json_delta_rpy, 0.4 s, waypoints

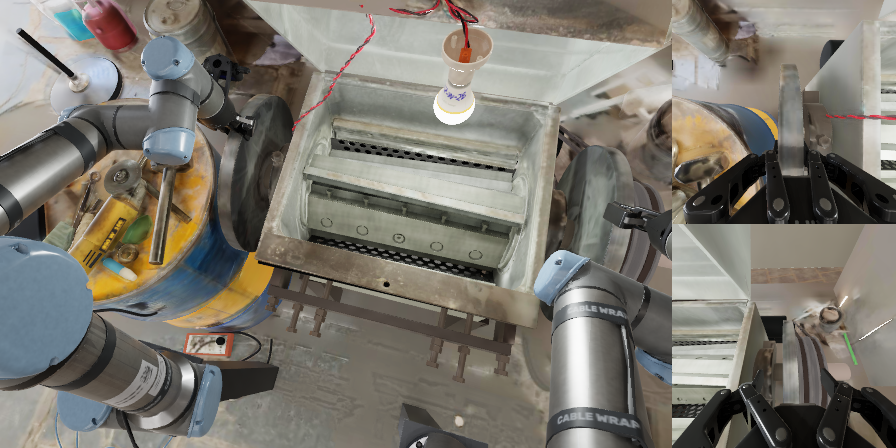R 534 -543 174, 60 0 -80, 0 -100 0, 87. L 584 273 101, 16 0 -99, 0 -100 0, 36. Camera 173 -168 891, 29 19 -94, 25 -96 -12

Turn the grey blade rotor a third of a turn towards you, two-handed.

{"right": {"position": {"x": -5.9, "y": -0.6, "z": 36.9}, "rotation": {"roll": 0.0, "pitch": -0.1, "yaw": 0.0}, "grip": 1.00}, "left": {"position": {"x": -18.6, "y": -0.2, "z": -1.9}, "rotation": {"roll": -0.3, "pitch": -3.9, "yaw": -0.2}, "grip": 0.09}}
